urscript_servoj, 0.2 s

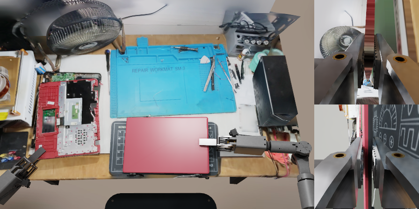R joints -102 94 103 -89 102 87 -13, 317 -143 41, 9 99 -12, 0 -12 -99, 7. L joints 117 85 -97 -83 -144 53 -141, 285 409 39, 77 -64 -7, -5 4 -100, 7. Camera 15 18 1130, 38 0 -93, 0 -100 0
servoj([-1.7867, 1.6492, 1.7991, -1.5576, 1.7749, 1.5258, -0.2322]) # right
rq_move(231) # right
servoj([2.0375, 1.4884, -1.6908, -1.4486, -2.5128, 0.9188, -2.4679]) # left
rq_move(233) # left

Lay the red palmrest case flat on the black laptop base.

rq_move(255) # right
rq_move(255) # left
